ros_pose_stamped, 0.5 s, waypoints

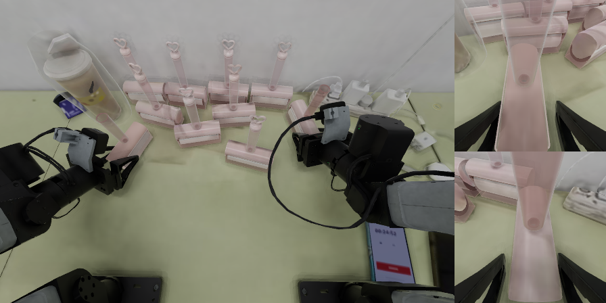R 350 -196 34, 80 20 -57, 24 -97 -1, 61. L 285 260 39, 76 -36 -54, -40 -91 3, 61. Camera 103 1 451, 43 1 -90, 2 -100 -1
right_pose: {position: {x: 0.3501, y: -0.1963, z: 0.0345}, orientation: {x: -0.879, y: -0.102, z: -0.462, w: 0.060}}
right_gripper: {position: 0.0606}
left_pose: {position: {x: 0.2847, y: 0.2598, z: 0.0392}, orientation: {x: 0.860, y: -0.173, z: 0.466, w: 0.114}}
left_gripper: {position: 0.0610}

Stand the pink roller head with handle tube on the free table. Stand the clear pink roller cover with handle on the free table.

right_pose: {position: {x: 0.3561, y: -0.1973, z: 0.0367}, orientation: {x: -0.877, y: -0.102, z: -0.466, w: 0.060}}
right_gripper: {position: 0.0505}
left_pose: {position: {x: 0.2872, y: 0.2646, z: 0.0361}, orientation: {x: 0.863, y: -0.170, z: 0.464, w: 0.100}}
left_gripper: {position: 0.0514}
